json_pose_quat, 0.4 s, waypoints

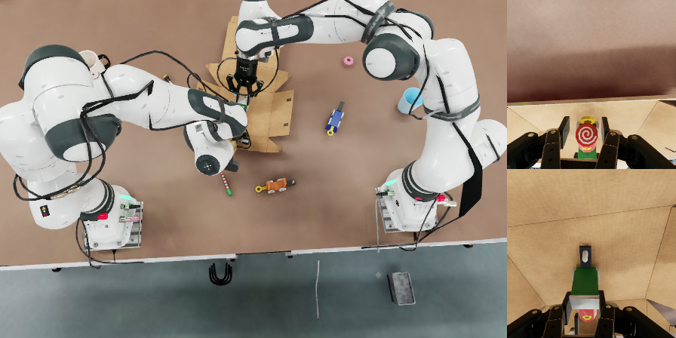R 366 36 62, -51 16 -85, -30 -95 0, 38. L 259 70 38, 64 -19 -75, 31 95 2, 45. Camera -255 16 1139, 31 0 -95, -6 -100 -1
{"right": {"position": [0.366, 0.036, 0.062], "rotation": [0.044, -0.950, 0.144, 0.273], "gripper": 0.038}, "left": {"position": [0.259, 0.070, 0.038], "rotation": [0.354, 0.151, 0.922, -0.048], "gripper": 0.045}}

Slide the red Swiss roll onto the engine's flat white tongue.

{"right": {"position": [0.366, 0.037, 0.062], "rotation": [0.042, -0.950, 0.142, 0.275], "gripper": 0.000}, "left": {"position": [0.257, 0.073, 0.043], "rotation": [0.358, 0.148, 0.921, -0.051]}}
